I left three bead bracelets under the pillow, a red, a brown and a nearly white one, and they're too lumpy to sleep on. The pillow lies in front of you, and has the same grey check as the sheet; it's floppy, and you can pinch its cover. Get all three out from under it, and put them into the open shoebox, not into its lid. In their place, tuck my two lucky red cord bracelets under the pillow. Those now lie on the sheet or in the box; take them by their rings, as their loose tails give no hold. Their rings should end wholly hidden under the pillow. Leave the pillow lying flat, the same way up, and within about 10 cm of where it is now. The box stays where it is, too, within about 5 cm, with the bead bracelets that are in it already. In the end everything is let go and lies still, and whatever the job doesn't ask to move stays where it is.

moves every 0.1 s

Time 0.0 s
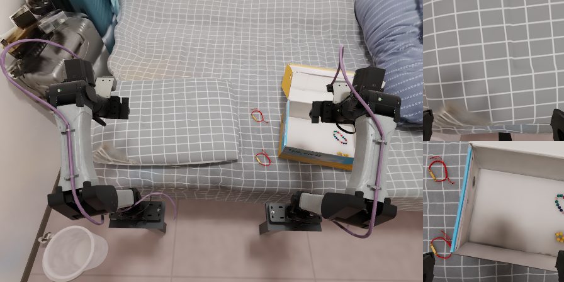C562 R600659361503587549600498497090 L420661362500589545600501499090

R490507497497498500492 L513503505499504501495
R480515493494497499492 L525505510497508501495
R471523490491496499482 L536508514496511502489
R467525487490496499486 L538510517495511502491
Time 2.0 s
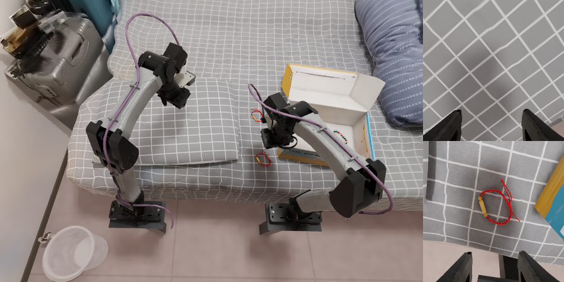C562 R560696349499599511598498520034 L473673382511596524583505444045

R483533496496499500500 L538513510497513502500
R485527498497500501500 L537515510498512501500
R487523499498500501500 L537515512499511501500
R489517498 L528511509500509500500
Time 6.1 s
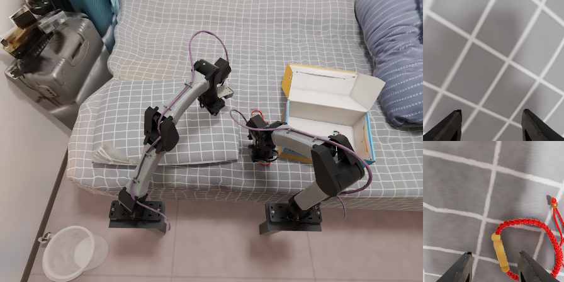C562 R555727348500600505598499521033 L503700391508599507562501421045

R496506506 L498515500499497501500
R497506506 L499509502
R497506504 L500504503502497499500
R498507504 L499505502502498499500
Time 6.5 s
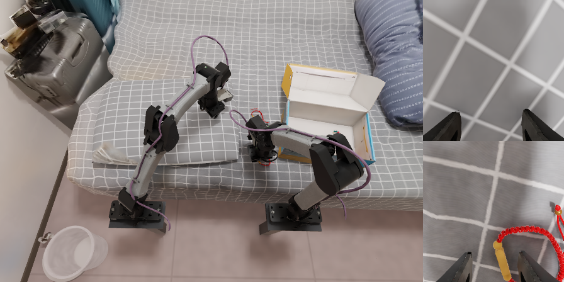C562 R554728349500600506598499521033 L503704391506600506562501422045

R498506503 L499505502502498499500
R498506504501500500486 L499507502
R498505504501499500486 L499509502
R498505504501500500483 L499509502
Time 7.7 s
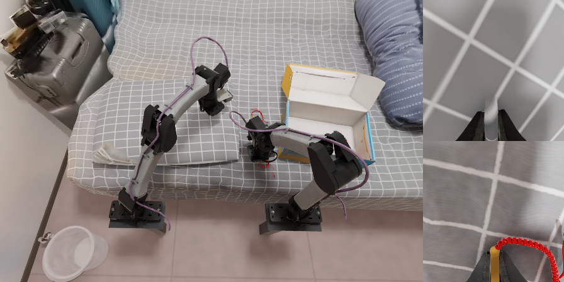C562 R554730349500600506598499521006 L503705391508599509562502422009

R498503502 L498506499
R498503502 L498506499
R498503502 L498506499
R498503502 L498506499
R498503502 L498506499
R498503502 L498506499
R498503502 L498506499
R498503502 L498506498
R499503502 L498506499
R499503502 L498506499
R498503502 L498506499
R498503502 L498506498
R498503502 L498506499
R498502502 L498506499
R499490502 L497495499500498499492
R500477502 L495483499501498498492
R501458504 L493468499503498496492
R501440506 L492452498505498494492
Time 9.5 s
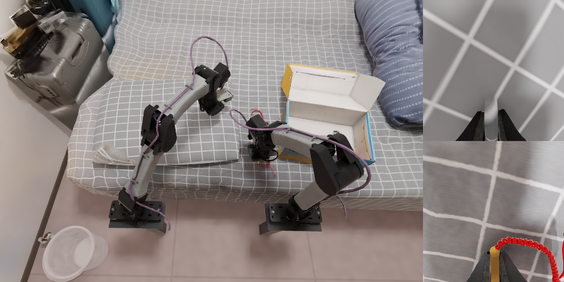C562 R554725350500600506598499521006 L503704391508599509562502421009

R501435507 L489437498507498492492
R504442502 L484423498510498490492
R507464494497499498495 L484431498509498491492
R507480492496499498495 L480430499511497487492
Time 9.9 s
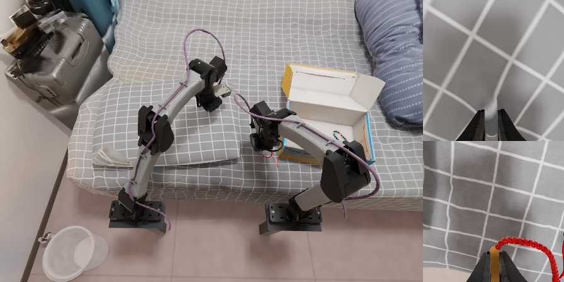C562 R554711353499600508598500521006 L501696391512599509562500421009

R505488492498499498495 L477425499512496483492
R503489496 L480432499512496485492
R501488499 L480431500513495485492
R501488501 L479432501514495484492
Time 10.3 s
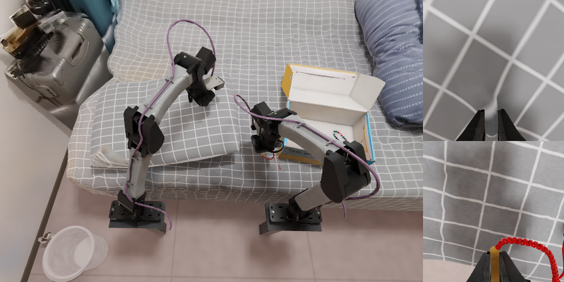C562 R555710351500600505598499521006 L496686391522597514564496423009

R500489502 L477431499513495481492
R499491503 L474427498513495480492
R499496501 L469424497514494479492
L468426494514494479492
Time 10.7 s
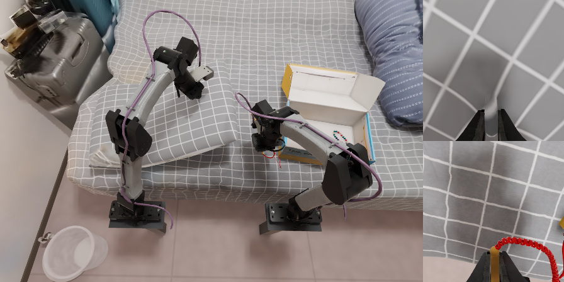C562 R555708351499600507598499521006 L488674392535591520566491425009

L468430492513495480492
L466434491513495480492
L465437491513495481492
L464440490513495481492
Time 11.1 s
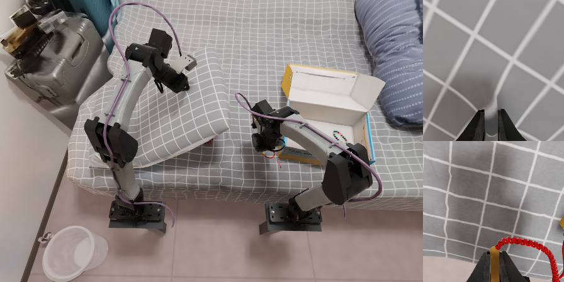C562 R555708351499600507598499521006 L478663393548583528568485428009

L462442489514494482492
L461444489515495483492
L461446489515495483492
L460447489515495484492
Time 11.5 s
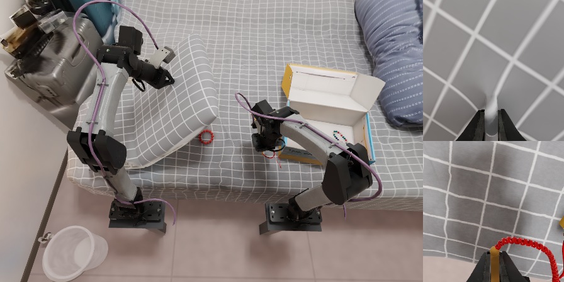C562 R555708351499600507598499521006 L465655393558573537570479432009

L460449490515496484492
L461451489515496485492
L464453489515497487492
L470456488515498488492
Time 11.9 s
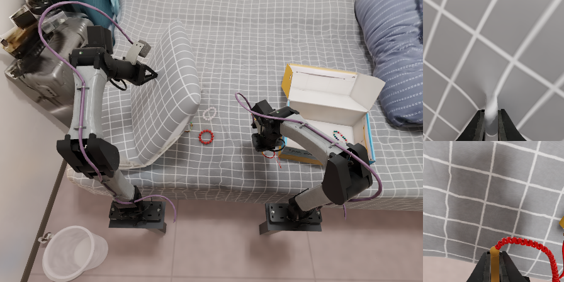C562 R555708351499600507598499521006 L452649393564562545572472436009

L476459488515498490492
L482461488514499492492
L489464489513500495492
L491465490513500496492
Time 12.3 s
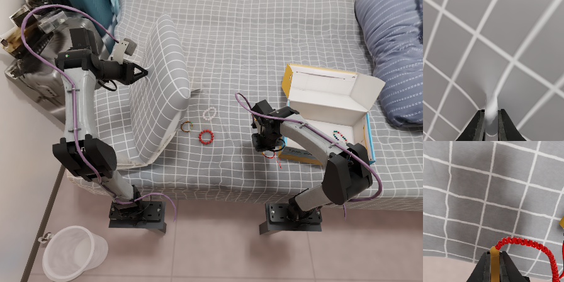C562 R555708351499600507598499521006 L446646393567556549571469437009

L492465490513500496492
L492465490513500496492
L492465490513500497492
L493465490513501497492
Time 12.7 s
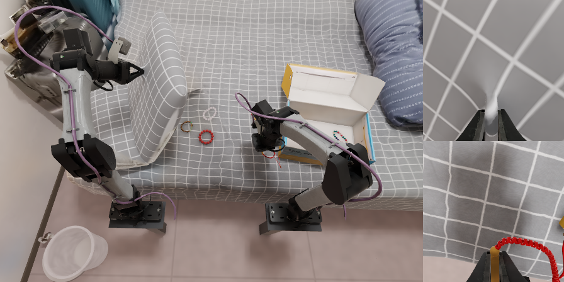C562 R555708351499600507598499521006 L443645393568553550571467438009

L493464490513501497492
L493464490513501497492
L496465491513501498492
L499466491513501499492
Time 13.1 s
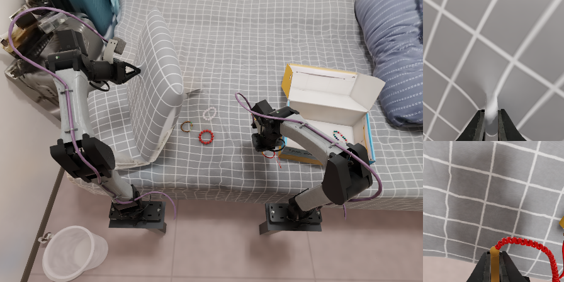C562 R555708351499600507598499521006 L440644393569551552571466439009

L501467491512502499492
L502467491512502499492
L502467491512502499492
L501467491512502499492
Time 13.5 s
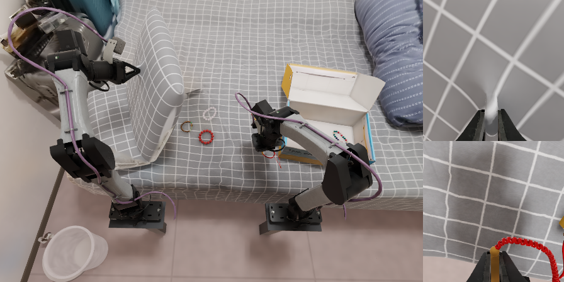C562 R555708351499600507598499521006 L440644393569550552571466439009

L502468492512502500492
L504471492511502500492
L506477495510502501492
L505483498508503500492
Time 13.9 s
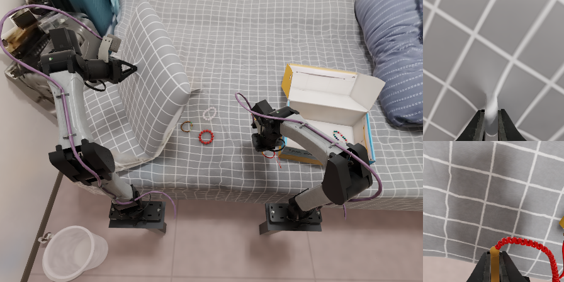C562 R555708351499600507598499521006 L439639390568548555572468439009

L504488501507503500492
L503491503506503500492
L502493504506503501492
L502494504506502501492
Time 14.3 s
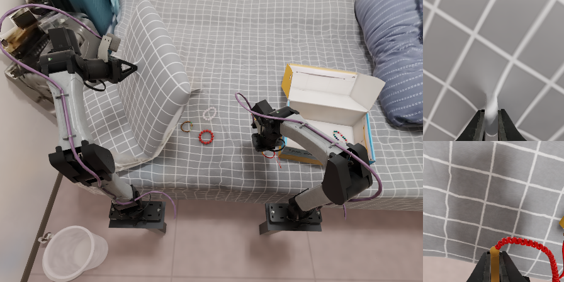C562 R555708351499600507598499521006 L440638390569547555571468438009

L501495504505502501492
L501496504505502502492
L500496504505501502492
L500497504504501502492
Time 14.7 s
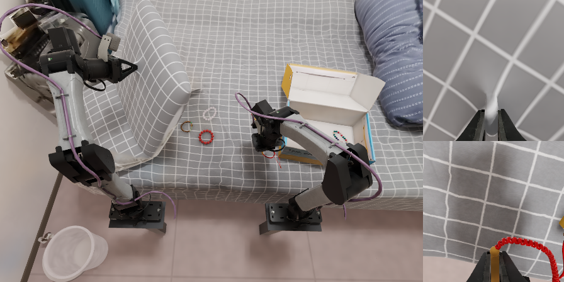C562 R555708351499600507598499521006 L440637390570546555571468437009

L499497504504501502492
L499498503503501502492
L499498502503501502492
L499499502
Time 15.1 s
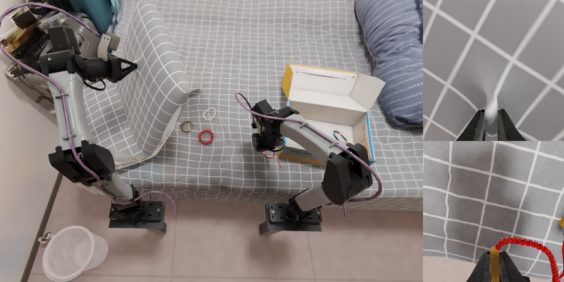C562 R555708351499600507598499521006 L440636390570545556571470436009

hold
hold
hold
hold
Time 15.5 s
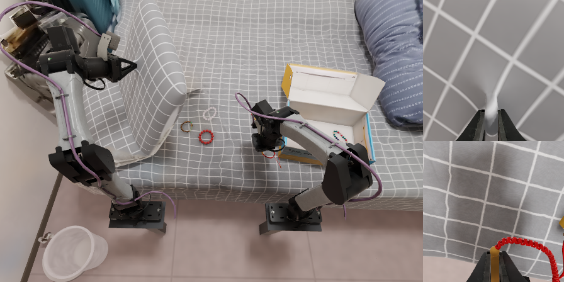C562 R555708351499600507598499521006 L440636390570545556571472435009

hold
L500502501
L500502501
L500502501
L500502500
L500502500
R490501508500498501495 L500502500
R479503516501496501495 L500502500
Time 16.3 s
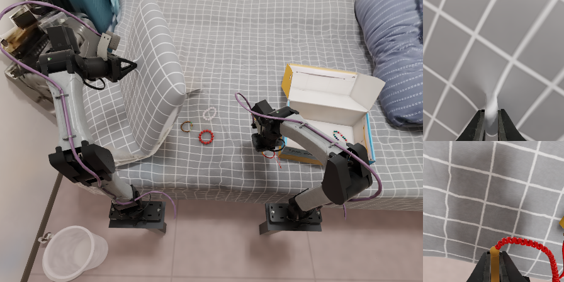C562 R555708352500600506598499521006 L440636391570545556571473435009

R468503524502494501495 L500502500
R459502531504493502495 L500502500
R458500532505493503495 L500502500
R458500533506493503495 L500502500
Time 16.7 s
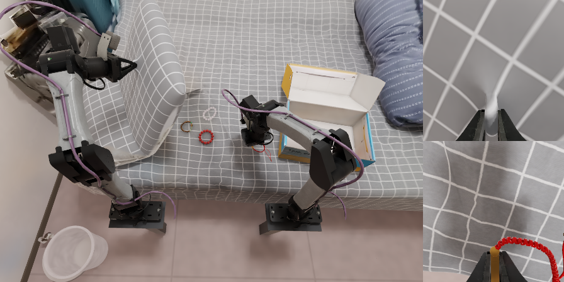C562 R545710360499600507596499528006 L440636391569545556571473434009

R458500532505492503495 L500502500
R457501532505492503495 L500502500
R467500524505493503495 L499502500
R468501523504493502495 L500502500
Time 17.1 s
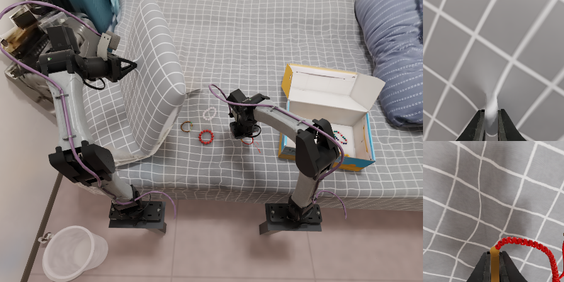C562 R534711368497599510594500533006 L440636391569545556571473434009

R466501525504492502495 L500502500
R459502531504491502495
R469503522503493501495 L500502500
R470504519503492501495
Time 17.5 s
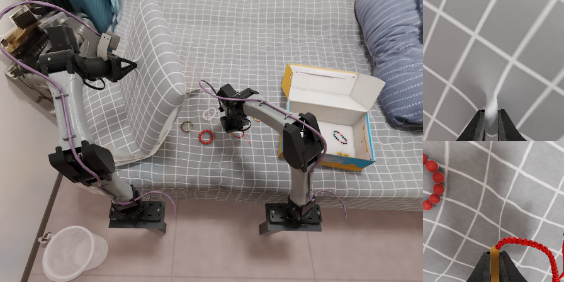C562 R525713376494599513592501538006 L440636391569545556571473434009

R468504520503492501495 L500502500
R460505527504490501495
R469506520503492501495 L499502500
R472512517502492500495
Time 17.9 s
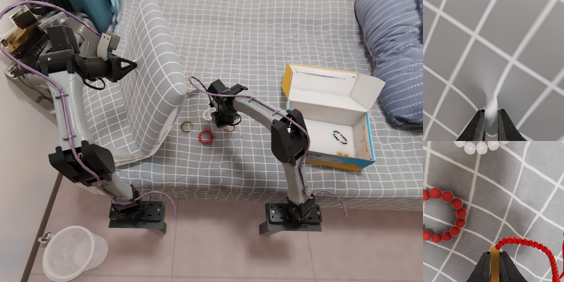C562 R515714384492598515590501544006 L440636391569545556571473434009

R472515517502493499495
R467517522503493500495
R470525518502493500495
R477530513502494499495
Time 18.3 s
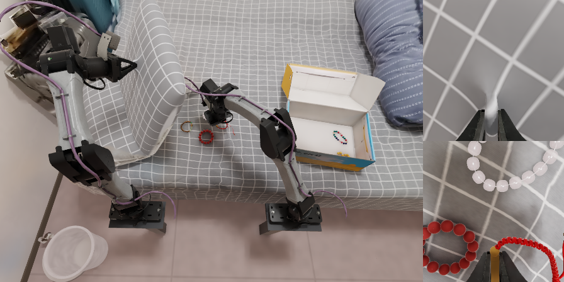C562 R508720390491598516587500549006 L440636391570545556571473435009

R485525509502495500495
R488519507503497501495
R490510506503497501515
R492508505503498501515
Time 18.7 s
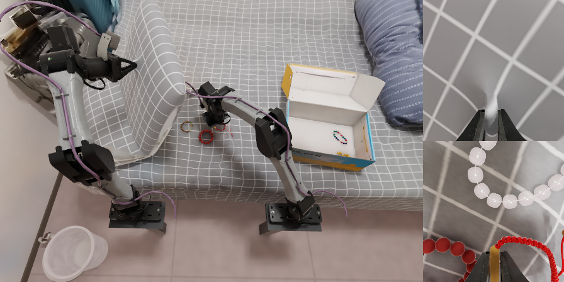C562 R506725391490598516587500550013 L440636391570545556571473435009

R494507502502498500517
R494506502501498500505
R493497505502497500500
R491487509504496502500
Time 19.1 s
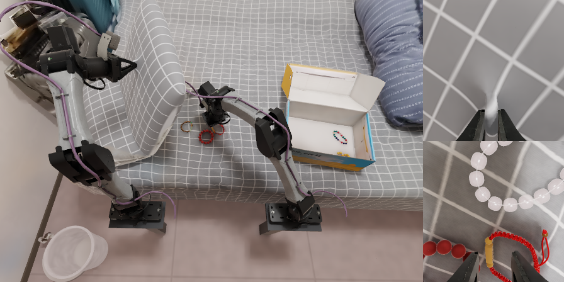C562 R505724392490598517586501550024 L440636391570545556571473435009

R487472515506496503507
R485462519508495504507
R487461519508496504512
R491469515506496503508
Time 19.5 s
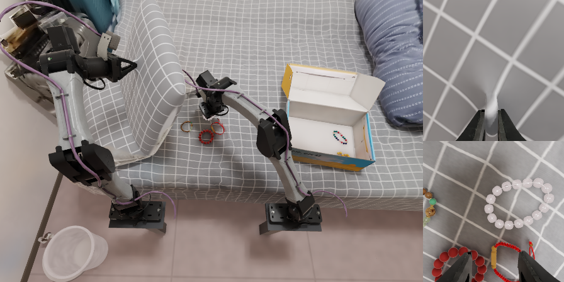C562 R501710398483595526585501553036 L440636391570545556571473435009

R497488508503497500500
R499499504501497498500
R500507501500498497500
R500507503
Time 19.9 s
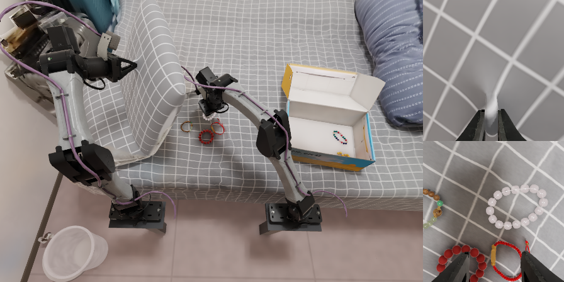C562 R500708398482595526584501554038 L440636391570545556571473435009

R499505504
R498504505
R498503504
R499501504
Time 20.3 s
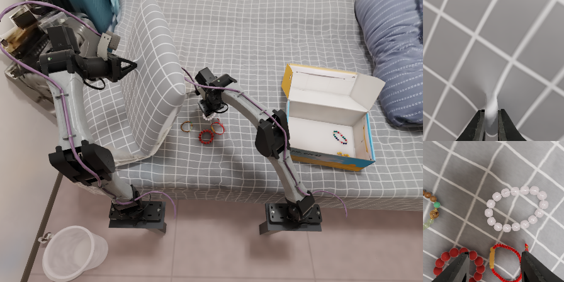C562 R500709399483595526584500555038 L440636391570545556570473435009

R500500502
R500499502
hold
hold
R495511502499496500500
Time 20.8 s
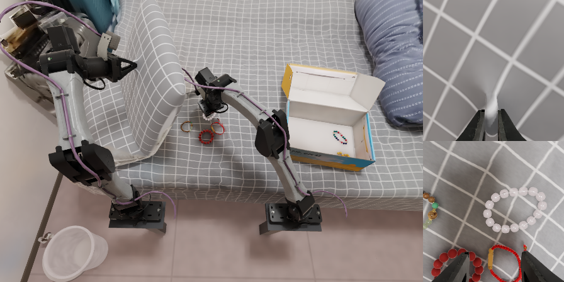C562 R500709399484595527583499555038 L440636391570545556570472435009

R491522503497492499500
R487536505496488498500
R487545503495486497500
R491544499495489498500
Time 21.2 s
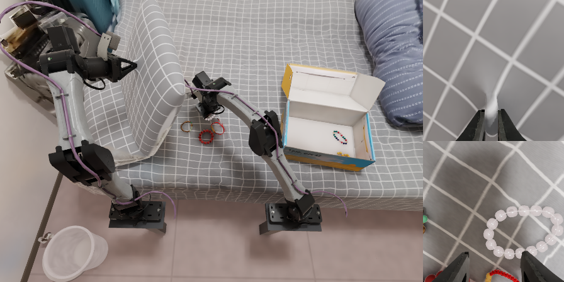C562 R497720402485596523578497563038 L440636391570545556570472435009

R493538497496493500500
R494524498498496502500
R494519499499498503500
R495516498499499502500
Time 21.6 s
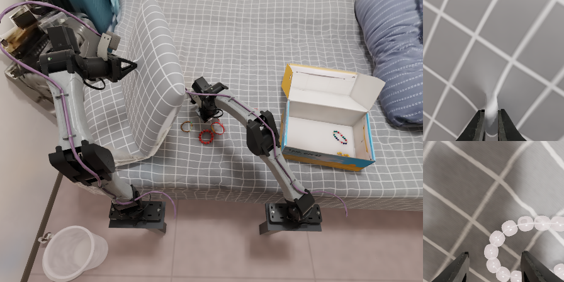C562 R497727402485596522575497566038 L440636391570545556570472435009

R496515497
R497512497498499502495
R499512497497499502495
R499511496497499501493
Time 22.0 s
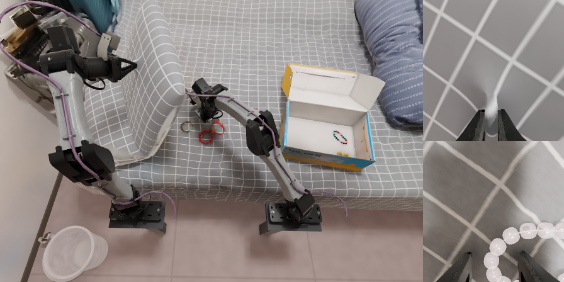C562 R496728403484596523575497566033 L440636391570545556570472435009

R499510495497499501493
R499511495497500501493
R499511495497500501493
R499510494497500501493
